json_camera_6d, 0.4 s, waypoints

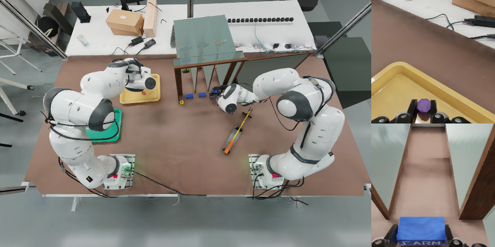R 248 -256 1168, -9 -47 88, 99 -13 3, 56. L -370 -353 1101, -48 -35 80, 75 -63 18, 17. Camera 1051, -2 -32 -95
{"right": {"position": [0.248, -0.256, 1.168], "rotation": [-0.104, -0.874, -0.474, 0.990, -0.135, 0.031], "gripper": 0.056}, "left": {"position": [-0.370, -0.353, 1.101], "rotation": [-0.444, -0.693, -0.568, 0.754, -0.632, 0.182], "gripper": 0.017}}

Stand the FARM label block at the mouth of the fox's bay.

{"right": {"position": [0.251, -0.254, 1.167], "rotation": [-0.107, -0.874, -0.474, 0.990, -0.135, 0.027], "gripper": 0.015}, "left": {"position": [-0.370, -0.353, 1.101], "rotation": [-0.444, -0.693, -0.568, 0.754, -0.632, 0.181], "gripper": 0.000}}
